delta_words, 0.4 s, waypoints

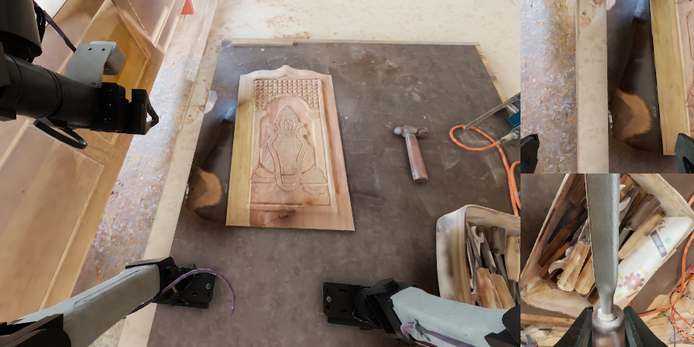R 495 371 15, 17 98 -5, 94 -15 29, 20. L -253 293 246, 4 88 47, 99 1 -10, 90. Camera 601, -4 91 40, 100 4 0

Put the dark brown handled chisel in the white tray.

R right 11 down 20 near 41 tipaway 2 cw 12 tipleft 1 close 20 L right 0
